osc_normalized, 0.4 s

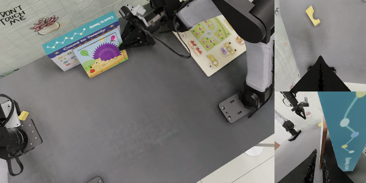R 339 -41 74, -6 98 -19, 93 -2 -37, 16. L 212 307 138, 9 7 -99, -3 -100 -7, 0. Camera 66 62 801, 17 -10 -98, -50 -86 0

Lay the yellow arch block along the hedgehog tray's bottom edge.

[-0.004, -0.205, 0.021, 0.000, 0.001, 0.005, 0.66, 0.000, 0.000, 0.000, 0.000, 0.000, 0.000, 0.99]
